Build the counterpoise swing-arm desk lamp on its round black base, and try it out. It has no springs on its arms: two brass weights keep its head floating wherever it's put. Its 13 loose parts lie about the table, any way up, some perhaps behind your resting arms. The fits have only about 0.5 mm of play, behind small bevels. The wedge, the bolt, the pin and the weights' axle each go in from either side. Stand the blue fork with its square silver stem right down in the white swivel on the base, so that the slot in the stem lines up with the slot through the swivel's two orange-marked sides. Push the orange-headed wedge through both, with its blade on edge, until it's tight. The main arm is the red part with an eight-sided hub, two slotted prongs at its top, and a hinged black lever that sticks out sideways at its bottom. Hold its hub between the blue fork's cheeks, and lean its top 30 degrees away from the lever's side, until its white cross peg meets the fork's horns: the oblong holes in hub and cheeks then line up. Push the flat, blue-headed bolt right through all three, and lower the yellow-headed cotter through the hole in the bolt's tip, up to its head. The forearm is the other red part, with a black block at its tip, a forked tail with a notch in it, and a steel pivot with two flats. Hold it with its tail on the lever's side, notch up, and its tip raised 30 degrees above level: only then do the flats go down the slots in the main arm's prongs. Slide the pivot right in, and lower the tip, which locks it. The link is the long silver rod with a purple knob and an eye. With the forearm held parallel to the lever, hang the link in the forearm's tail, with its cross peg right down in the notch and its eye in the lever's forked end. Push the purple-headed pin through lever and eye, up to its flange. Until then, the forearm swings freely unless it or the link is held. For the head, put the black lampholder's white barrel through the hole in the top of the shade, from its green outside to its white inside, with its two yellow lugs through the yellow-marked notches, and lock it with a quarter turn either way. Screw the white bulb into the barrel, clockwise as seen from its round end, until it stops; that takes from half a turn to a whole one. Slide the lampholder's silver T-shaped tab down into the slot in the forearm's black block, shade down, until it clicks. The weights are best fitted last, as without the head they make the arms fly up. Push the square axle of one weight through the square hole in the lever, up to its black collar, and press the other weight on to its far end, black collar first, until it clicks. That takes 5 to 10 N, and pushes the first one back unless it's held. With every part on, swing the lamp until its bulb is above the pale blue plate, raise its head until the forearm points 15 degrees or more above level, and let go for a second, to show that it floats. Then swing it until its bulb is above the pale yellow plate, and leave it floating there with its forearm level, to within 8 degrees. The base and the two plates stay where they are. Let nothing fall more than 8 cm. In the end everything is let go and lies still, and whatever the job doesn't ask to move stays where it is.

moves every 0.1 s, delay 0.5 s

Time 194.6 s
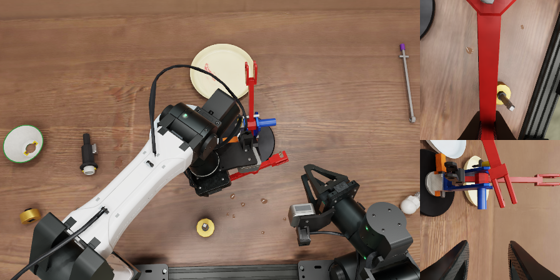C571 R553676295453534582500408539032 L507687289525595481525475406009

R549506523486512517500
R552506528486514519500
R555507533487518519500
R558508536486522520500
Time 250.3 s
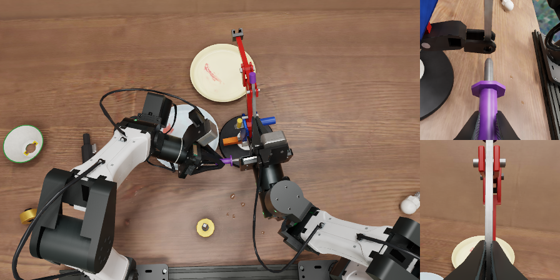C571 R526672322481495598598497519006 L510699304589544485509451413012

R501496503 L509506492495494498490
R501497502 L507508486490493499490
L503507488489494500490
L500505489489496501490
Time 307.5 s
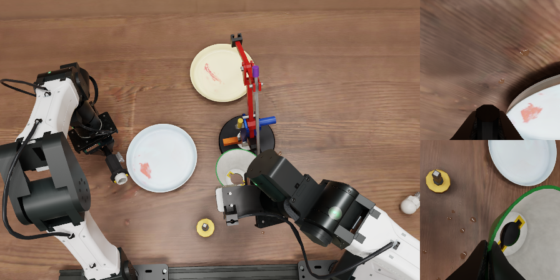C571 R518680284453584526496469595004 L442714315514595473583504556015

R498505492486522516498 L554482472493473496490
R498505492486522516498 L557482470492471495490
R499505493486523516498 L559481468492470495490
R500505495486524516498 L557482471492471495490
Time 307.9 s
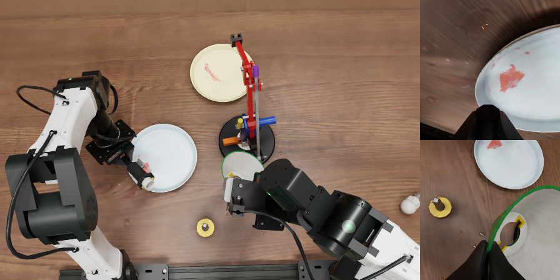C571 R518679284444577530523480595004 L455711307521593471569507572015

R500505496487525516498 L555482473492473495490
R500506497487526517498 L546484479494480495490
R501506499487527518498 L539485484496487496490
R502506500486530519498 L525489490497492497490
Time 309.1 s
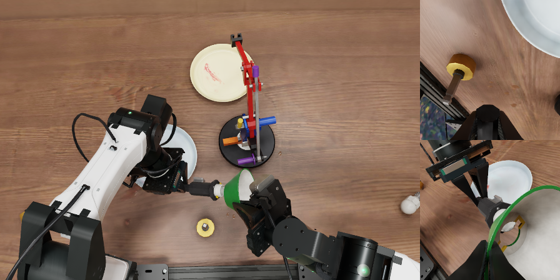C571 R515677278433553552573535559004 L488703291539588471527519594015

R502507502500505500498 L500500499
R501508501
R501507500
R501507500
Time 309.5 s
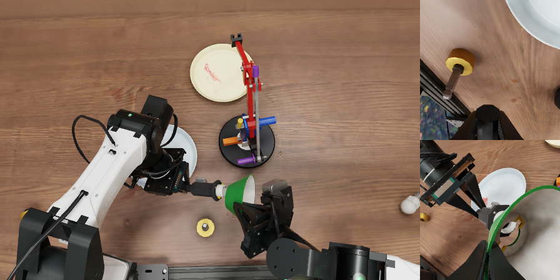C571 R515676278438548562577552537004 L489701290541587473527517595015

R501504500
R500502500
hold
hold
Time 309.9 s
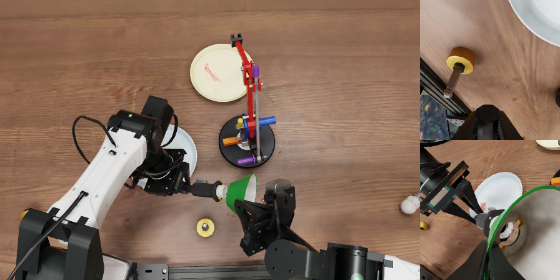C571 R516677279440548565578553533004 L489701290541587472527517595015

hold
L503501500501503499490
L506502501501505498490
L505502501500504498490
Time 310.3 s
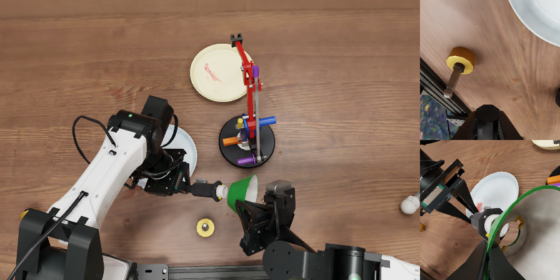C571 R516678279441548565579553532004 L489701290541587472527517595015

L503502501500503498490
L502502502
L501502502
L501502502
L501502502
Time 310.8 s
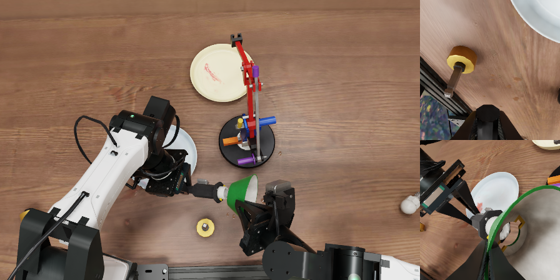C571 R516678279441548565579553532004 L490701290541587472529517594015

L501502502
L500502502
L500500502
L500500502
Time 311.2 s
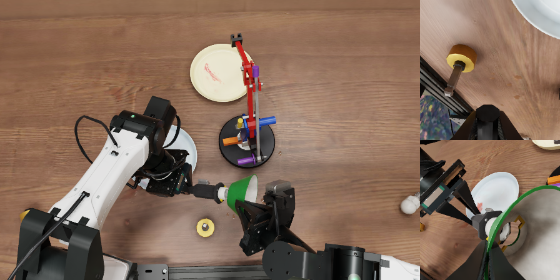C571 R516678279441548565579553532004 L490701290541587472530516594015

L500499502
L500499502
L500499502
L500499502
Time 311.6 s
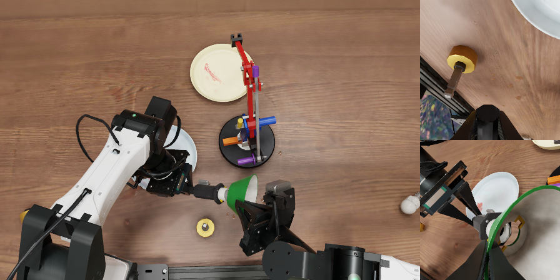C571 R516678279441548565579553532004 L491702289541586470532517593015

L500499502
L500499502
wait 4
L502499500
L505499499
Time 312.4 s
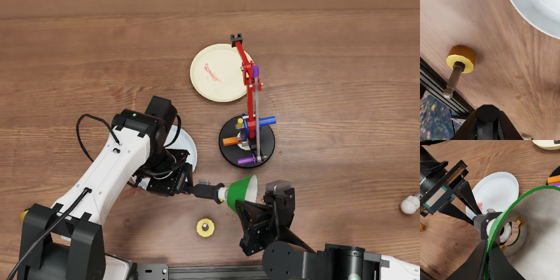C571 R516678279441548565579553532004 L491702290541586471532516593015

L505500499
L506501498
L504502498500499501490
L503503497
L501501496500499505490
L499499495500499507490
L497497497501500509490
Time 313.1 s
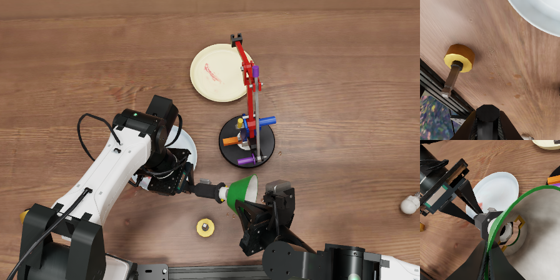C571 R516678279441548565579553532004 L491702290542586471533515593015

L495495500502500510490
L494493500503500511490
L494494500503499511490
L494494500503499511490
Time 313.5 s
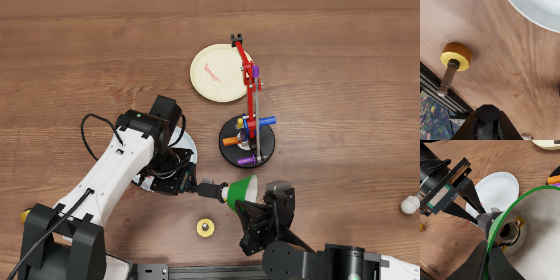C571 R516678279441548565579553532004 L493702290541587472533515593015

L494493501503499511490
L495493501503499509490
L495493500503499508490
L496495500502499506490
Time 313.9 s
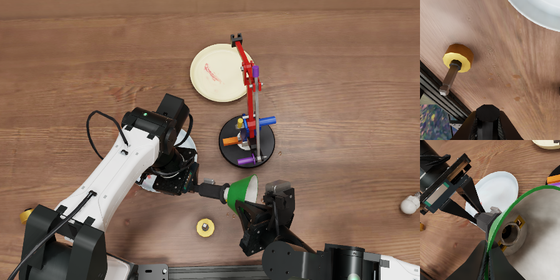C571 R516678279441548565579552532004 L493700290535590473533516593015

L496496500502499505490
L496498499501498503490
L497498499501498503490
L497498499501498503490
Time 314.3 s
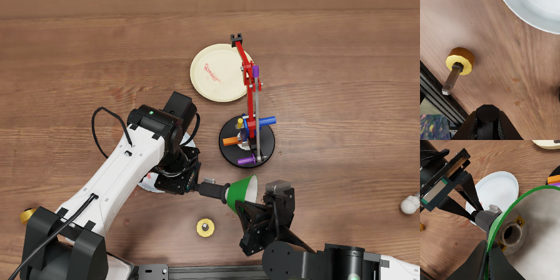C571 R516678279441548565579553532004 L493699291528592474533516593015

L497498499501498503490
L497498499
L498498500
L498498500
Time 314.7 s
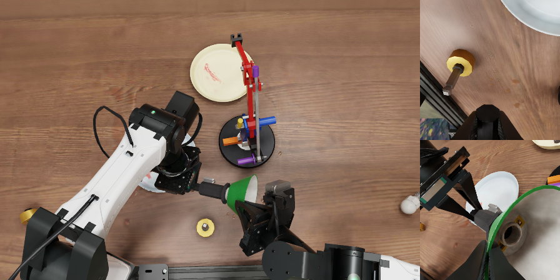C571 R516678279441548565579553532004 L493698291526593475533516593015

L498499500
hold
hold
hold
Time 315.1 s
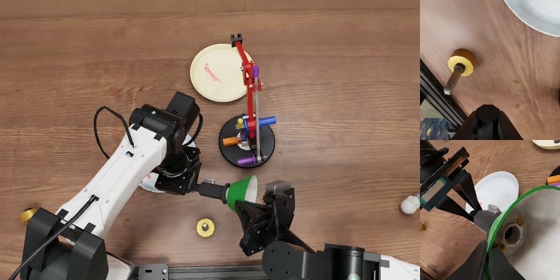C571 R516678279441548565579553532004 L492698291525593475531517593015

hold
L505499499
L509498499500501499490
L510497498
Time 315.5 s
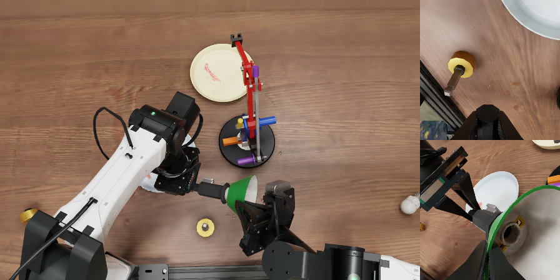C571 R516678279441548565579553532004 L492698291524594476531516594015

L509497499
L506499500
L505499500
L505499500
L505499500
L505499500
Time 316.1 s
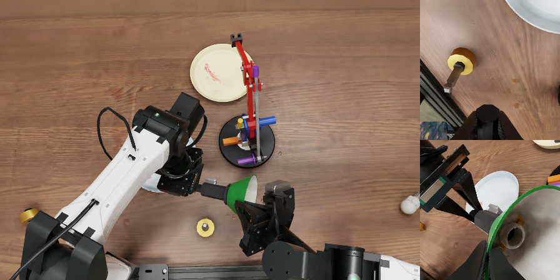C571 R516678279441548565579553532004 L494697290523594476531516594015

L504499500
L504500500
L504500499
L503500499
L503500499
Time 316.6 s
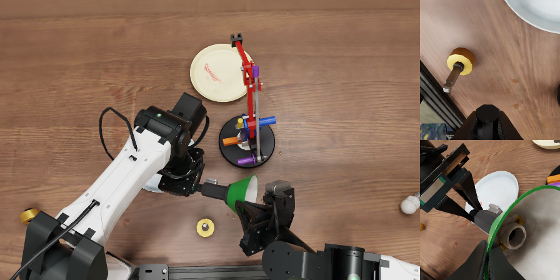C571 R516678279441548565579552532004 L494697290523595477531516594015

L503500499
L503500499
L503500499
L503500499
L502500499
L502500498
L502500499
L502500499
L502500499
hold
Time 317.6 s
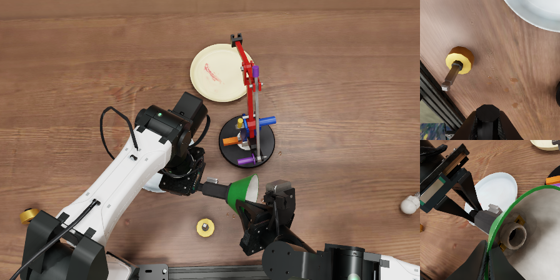C571 R517678279442548566579552532004 L494697291523595477531516594015

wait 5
R500497504489503504498 L502500499500500498490
R501495508479506507498 L503501499500501498490
R500494510469508511498 L502501499
R499496511465510513498
R498498510463511513498 L499501499
R498499509463511513498 L498501499
R498500509462511513498 L498501499
R499501510462512514498 L498501499
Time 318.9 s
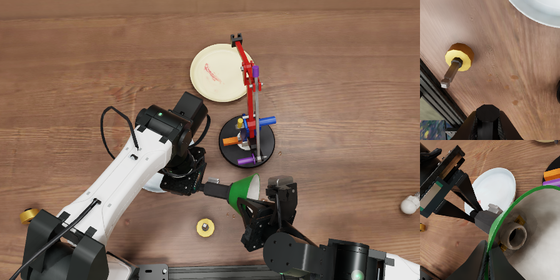C571 R518677281443556560578559520004 L495697291525594476531515594015

R499503509462512514498 L498501499
R499504509462511513498 L498501499
R500505508462511513498
R501506507463511513498
